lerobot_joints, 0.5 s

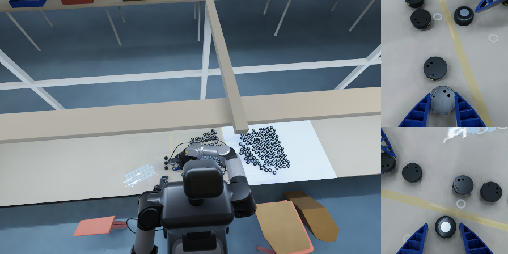R joints -74 -18 90 -60 68 -40 24, 319 131 44, -17 55 -81, 96 28 -1, 36. L joints 45 18 -12 -124 -158 -28 -70, 203 206 23, 65 -19 -74, -26 -97 3, 25. Camera -95 21 1420, 49 -3 -87, -8 -100 -1
{"right_j1.pos": -74.1, "right_j2.pos": -17.8, "right_j3.pos": 90.0, "right_j4.pos": -60.3, "right_j5.pos": 68.3, "right_j6.pos": -40.1, "right_j7.pos": 24.2, "right_grip.pos": 35, "left_j1.pos": 45.3, "left_j2.pos": 17.9, "left_j3.pos": -12.3, "left_j4.pos": -124.0, "left_j5.pos": -157.8, "left_j6.pos": -28.5, "left_j7.pos": -69.8, "left_grip.pos": 24}

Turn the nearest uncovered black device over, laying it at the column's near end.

{"right_j1.pos": -74.0, "right_j2.pos": -16.6, "right_j3.pos": 90.1, "right_j4.pos": -58.0, "right_j5.pos": 68.3, "right_j6.pos": -40.7, "right_j7.pos": 22.5, "right_grip.pos": 36, "left_j1.pos": 45.0, "left_j2.pos": 17.6, "left_j3.pos": -13.5, "left_j4.pos": -121.8, "left_j5.pos": -160.7, "left_j6.pos": -26.0, "left_j7.pos": -70.3, "left_grip.pos": 17}
